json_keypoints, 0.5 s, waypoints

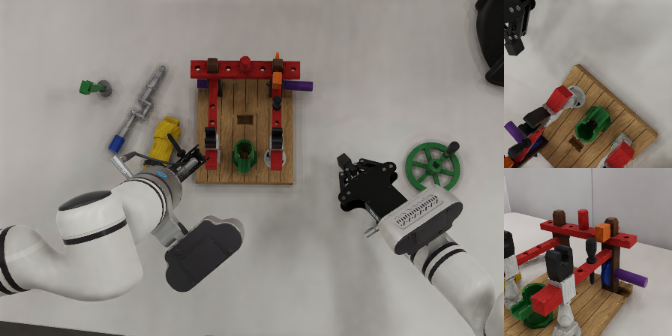R 402 -92 52, 69 57 -44, 64 -77 0, 0. L 354 121 125, 47 -10 -88, -60 69 -40, 11. Camera 105 10 1018, 27 3 -96, 10 -99 0
{"right": {"points": [318.8, -161.1, 104.8, 395.5, -84.7, 52.1, 408.3, -100.1, 52.1]}, "left": {"points": [297.5, 133.2, 229.9, 344.5, 131.5, 118.4, 363.2, 110.0, 131.0]}}

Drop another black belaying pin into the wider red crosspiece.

{"right": {"points": [319.7, -161.5, 105.4, 396.3, -85.0, 52.7, 409.1, -100.4, 52.7]}, "left": {"points": [330.4, 159.9, 268.2, 393.8, 128.5, 170.8, 408.8, 125.2, 183.6]}}
